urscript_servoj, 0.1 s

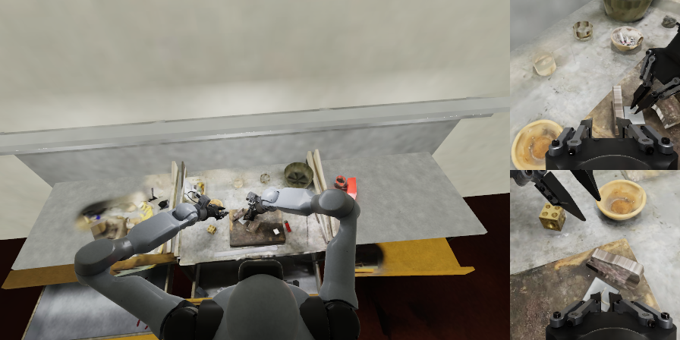R joints -142 -76 78 77 91 -22 -22, 549 72 46, 14 48 -87, 96 -29 0, 12. L joints 139 29 -86 -103 -85 24 5, 553 162 128, 46 -48 -75, -72 -69 0, 34. Camera -89 4 1258, 63 0 -78, -3 -100 -2
servoj([-2.4780, -1.3187, 1.3589, 1.3450, 1.5917, -0.3773, -0.3784]) # right
rq_move(221) # right
servoj([2.4222, 0.4977, -1.5047, -1.7932, -1.4775, 0.4211, 0.0852]) # left
rq_move(159) # left

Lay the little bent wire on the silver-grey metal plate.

servoj([-2.4756, -1.3218, 1.3654, 1.3468, 1.5939, -0.3745, -0.3763]) # right
rq_move(237) # right
rq_move(157) # left
